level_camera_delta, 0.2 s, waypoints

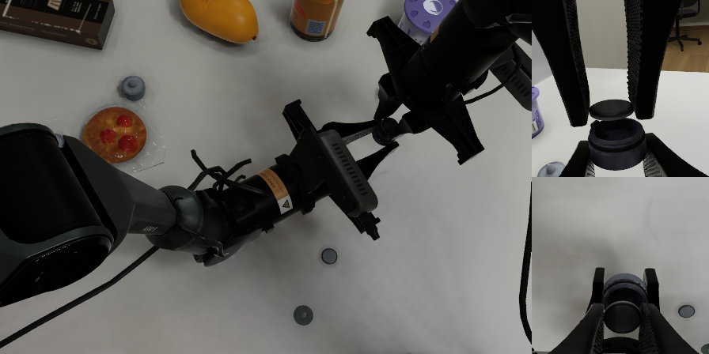R 200 572 312, -14 99 0, 52 7 -85, 18. L 194 611 310, 84 6 53, 53 6 -85, 26. Camera 708, 10 92 39, 99 -10 0

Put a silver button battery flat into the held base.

R500505501500499500486 L500500500500500500478
